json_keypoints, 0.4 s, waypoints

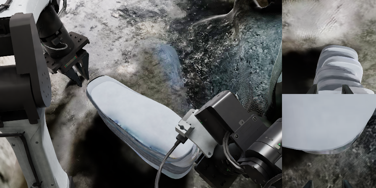R 110 -79 108, 24 28 -93, 78 -62 2, 24. L 305 191 93, -24 -29 -93, 78 -62 -1, 20. Camera -124 5 800, 48 6 -87, 3 -100 -5
{"right": {"points": [81.7, -112.2, 219.6, 93.0, -65.2, 107.6, 127.8, -92.8, 108.3]}, "left": {"points": [333.5, 225.9, 204.2, 320.3, 178.9, 92.8, 289.0, 203.9, 93.1]}}

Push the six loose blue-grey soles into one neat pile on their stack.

{"right": {"points": [83.7, -108.9, 211.7, 92.9, -61.7, 99.6, 127.6, -88.4, 99.8]}, "left": {"points": [332.5, 221.5, 203.6, 319.5, 175.2, 91.9, 288.2, 199.4, 92.5]}}
